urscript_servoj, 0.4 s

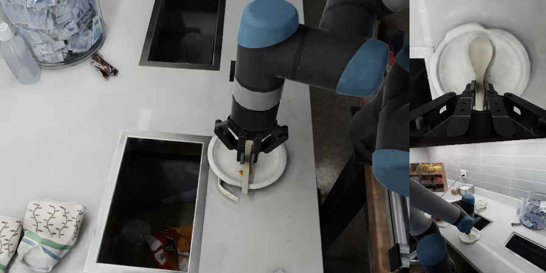R joints -192 -104 153 -137 -84 75, 276 103 33, 0 11 -99, -100 -4 0, 11. Camera 297 491 652, 8 -56 -83, -99 -15 0
servoj([-3.3557, -1.8175, 2.6676, -2.3906, -1.4656, 1.3137])
rq_move(222)

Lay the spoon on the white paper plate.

servoj([-3.3557, -1.8103, 2.6700, -2.4010, -1.4656, 1.3137])
rq_move(255)
